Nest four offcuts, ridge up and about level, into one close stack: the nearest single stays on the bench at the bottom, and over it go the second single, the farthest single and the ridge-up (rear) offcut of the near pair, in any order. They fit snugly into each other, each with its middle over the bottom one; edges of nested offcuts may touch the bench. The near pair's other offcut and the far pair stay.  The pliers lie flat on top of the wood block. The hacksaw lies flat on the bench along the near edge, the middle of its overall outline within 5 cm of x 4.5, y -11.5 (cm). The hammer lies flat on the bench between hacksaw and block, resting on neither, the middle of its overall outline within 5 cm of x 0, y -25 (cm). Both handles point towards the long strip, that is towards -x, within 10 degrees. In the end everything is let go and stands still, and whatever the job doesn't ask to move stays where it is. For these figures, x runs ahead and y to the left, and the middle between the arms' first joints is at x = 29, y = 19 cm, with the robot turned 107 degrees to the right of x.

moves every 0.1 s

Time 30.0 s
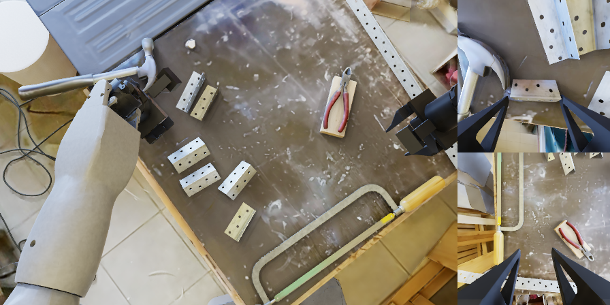C580 R583693295465591476444500583054e677616235 L456723318506598517568508427090e436643205

L501501503498501497500
L503501501496501496500
L502499501496501496500
L502496502497501497500
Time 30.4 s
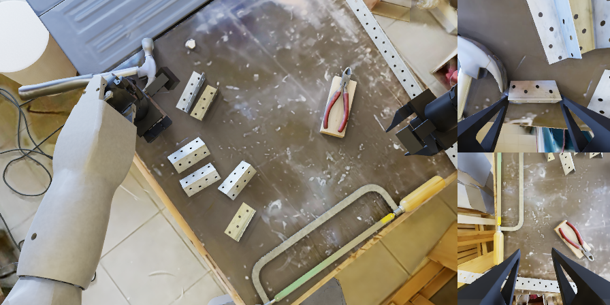C580 R583693295465591476444500583054e677616235 L456724318511599512567502426090e437642207

L503496502499500498495
L502498502500500499495
L502499501500500499490
L501499501500500500490
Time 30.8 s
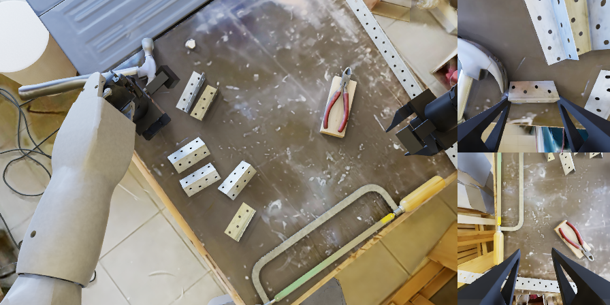C580 R583693295465591476444500583054e677616235 L456723318512599511567500426081e438642208

L501499501500500500490
L501499501500500500490
L501499501500500500495
L500499500500500500495
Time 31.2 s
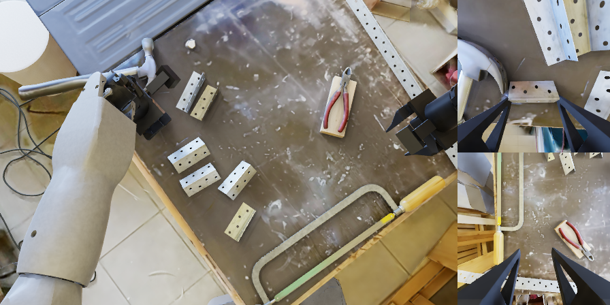C580 R583693295465591476444500583054e677616235 L457723318512599511567500426080e437641208

L500486500500500500495
L500472500500500500505
L504468499500509500500
L499472498501517500500
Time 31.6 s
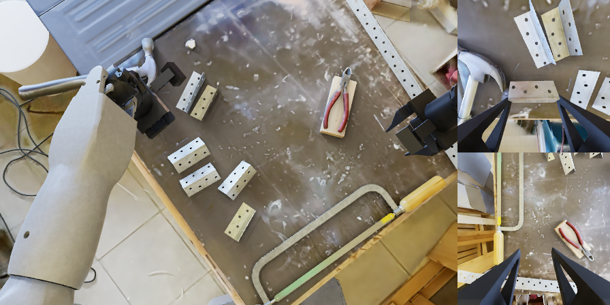C580 R583693295465591476444500583054e677616235 L460717317514599509563498423080e435639208

L501480494501520501500
L505486488501519501500
L510493484500520500500
L511495483500521500500
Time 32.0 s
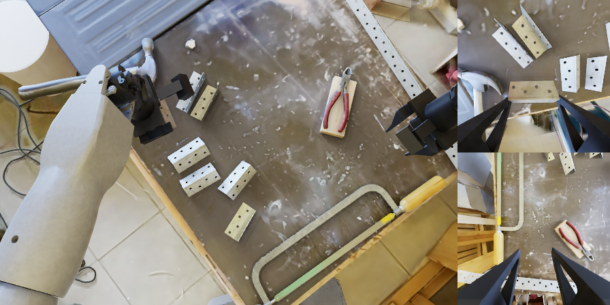C580 R583693295465591476444500583054e677616235 L464712312516599505535499406080e430634206

L509496484500521500500
L509495485501520500500
L509496485501520500500
L510497484500520500500
